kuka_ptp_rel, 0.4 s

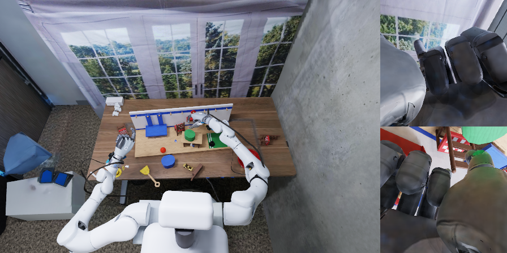R joints -8 -37 -52 -90 -14 -8 31, 649 -4 184, -1 41 -91, -99 -12 -4, 31, tips -56 -138 243, -54 -177 243, -21 -128 155, -1 -126 152, 16 -134 143. L joints 108 60 -24 -116 87 28 33, 498 368 313, 92 35 -17, 33 -50 80, 54, tips -78 141 218, -77 205 217, -33 154 119, -11 157 116, 4 170 108. Camera -157 -15 1381, 55 0 -83, 1 -100 0

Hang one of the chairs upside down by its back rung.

R: PTP_REL {A1 10.78, A2 7.85, A3 -8.97, A4 4.24, A5 -9.44, A6 -2.79, A7 8.63}
R: GRIP(30.3)
L: PTP_REL {A1 -0.02, A2 -0.05, A3 0.04, A4 0.03, A5 -0.01, A6 -0.06, A7 0.06}
L: GRIP(56.3)
